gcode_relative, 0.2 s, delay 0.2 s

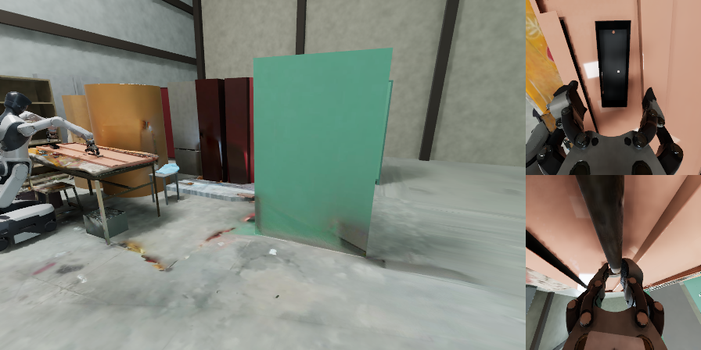R 476 -599 49, 10 -30 -95, 100 2 9, 21. L 561 440 143, 11 42 -90, 97 -26 0, 101. Camera -1482 -3700 657, 88 39 -28, 40 -92 0

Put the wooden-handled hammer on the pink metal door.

T1 G91 G1 X0.3 Y0.2 Z-4.5 A0.0 B0.0 C0.0 S0.4
T2 G91 G1 X0.0 Y0.0 Z0.0 A0.0 B0.0 C0.0 S101.6
